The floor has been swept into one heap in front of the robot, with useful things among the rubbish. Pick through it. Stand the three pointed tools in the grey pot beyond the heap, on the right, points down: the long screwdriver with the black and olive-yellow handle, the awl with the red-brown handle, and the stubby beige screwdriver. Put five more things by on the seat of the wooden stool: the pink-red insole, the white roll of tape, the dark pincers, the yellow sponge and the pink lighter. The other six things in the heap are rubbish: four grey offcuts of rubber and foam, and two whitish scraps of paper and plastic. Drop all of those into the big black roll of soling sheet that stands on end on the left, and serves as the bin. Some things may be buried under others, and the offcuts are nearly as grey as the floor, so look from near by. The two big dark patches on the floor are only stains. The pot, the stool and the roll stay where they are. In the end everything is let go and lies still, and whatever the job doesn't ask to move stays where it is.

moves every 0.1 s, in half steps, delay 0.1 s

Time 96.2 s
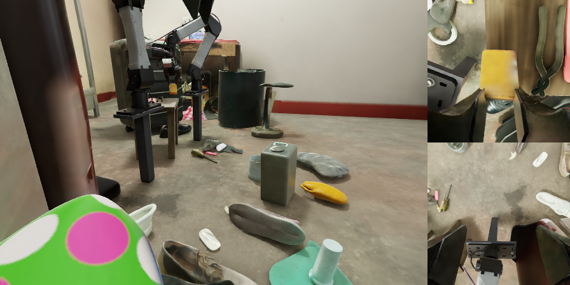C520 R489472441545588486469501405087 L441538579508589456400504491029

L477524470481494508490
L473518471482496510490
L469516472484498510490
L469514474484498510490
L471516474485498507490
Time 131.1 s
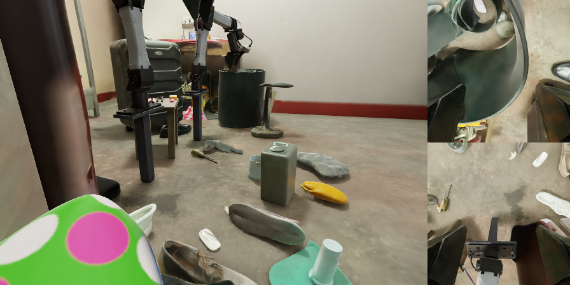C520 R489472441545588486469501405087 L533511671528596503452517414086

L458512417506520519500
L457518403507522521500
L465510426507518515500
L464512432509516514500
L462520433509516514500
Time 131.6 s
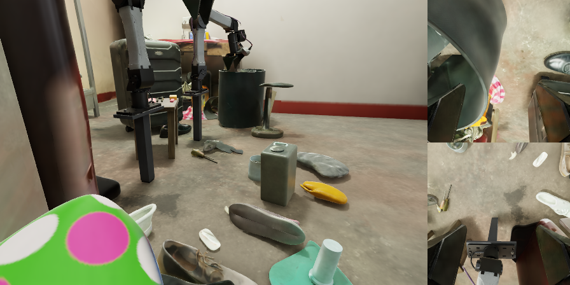C520 R489472441545588486469501405087 L529514655520598501439513422086

L460530417510520516500
L467520436509514512500
L466522442509512510500
L466528442509512512500
L461540427509518514500
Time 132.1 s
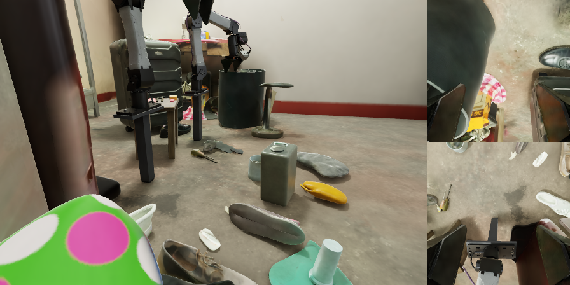C520 R489472441545588486469501405087 L526520642514599500429510431086

L466530442509514512500
L466530448510512510500
L467534448510512508500
L462546435510516510500
L466534452508512508500
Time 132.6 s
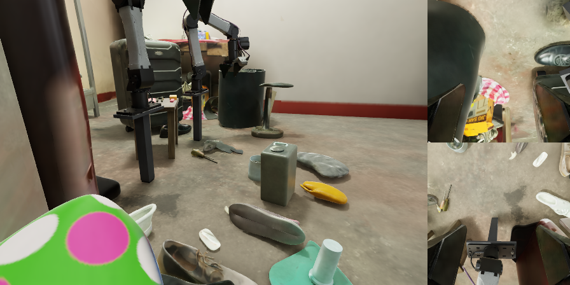C520 R489472441545588486469501405087 L523527628507600499419505441086

L469536456508510508500
L471540453510512508500
L463552439509516510500
L465540457508512508500
L466540461508508506500
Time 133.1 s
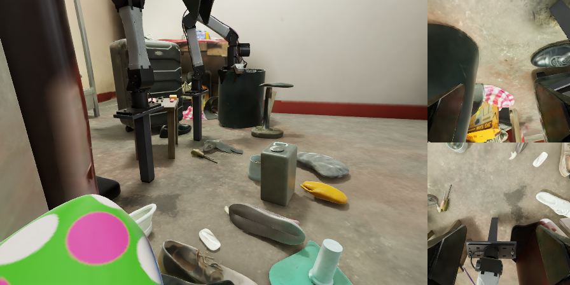C520 R489472441545588486469501405087 L520535615501600499412501452086

L467544456508510508500
L460556443507516511500
L462546461507512511500
L461548464509510510500
L463548455507512511500
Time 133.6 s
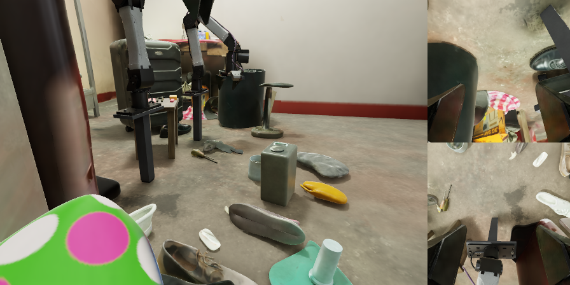C520 R489472441545588486469501405087 L518543605498600500407498462086

L456558442507518513500
L460546462507512511500
L462546461504512507500
L463546455504514507500
L458556442504520509500
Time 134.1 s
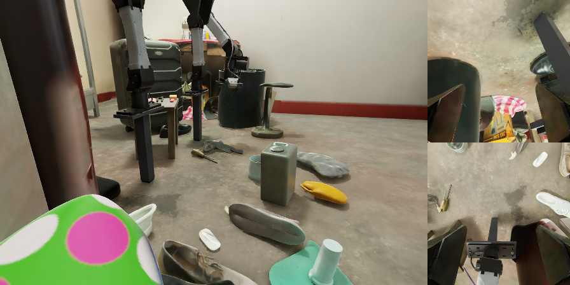C520 R489472441545588486469501405087 L515551594494600502404494474086

L460544460504514509500
L462544461502512508500
L463546457501514506500
L459554446502522508500
L462542461502516508500
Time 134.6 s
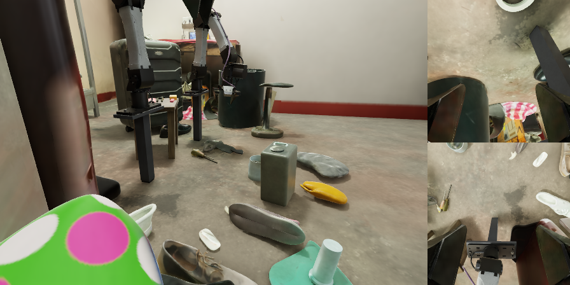C520 R489472441545588486469501405087 L511561581490599503401491488086

L468540460499514504500
L473542453498516502500
L468550442499520504500
L475538454498516502500
L476538456498514500500
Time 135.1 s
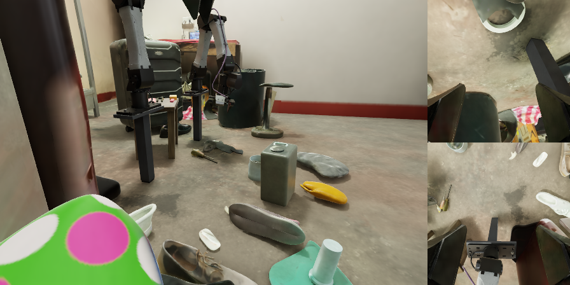C520 R489472441545588486469501405087 L506571571487599505401486502086

L472544457498514500500
L463554455499518504500
L468544466499514504500
L475538479498508502500
L479536488
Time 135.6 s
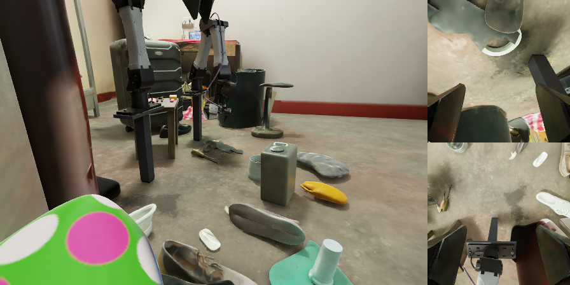C520 R489472441545588486469501405087 L501580562486599504402485513086

L478538495502504502500
L478534501
L482526500502504502500
L484518502
L482516504
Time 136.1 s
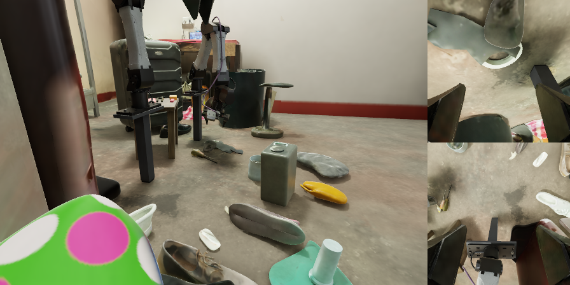C520 R489472441545588486469501405087 L500587559485599503402485516086

L481516506
L481516508504504501500
L482516510
L484510510
L484504512
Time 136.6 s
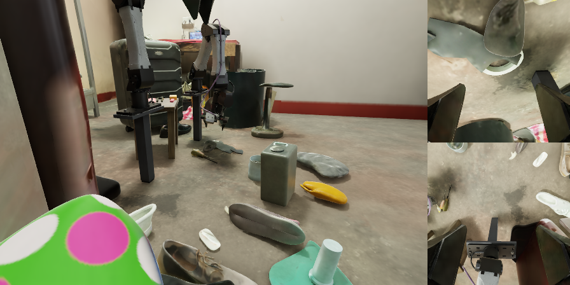C520 R489472441545588486469501405087 L499591558486599502403486517086

L487498513
L485498516
L485498516507502503500
L486498518507502503500
L486498518507500503500
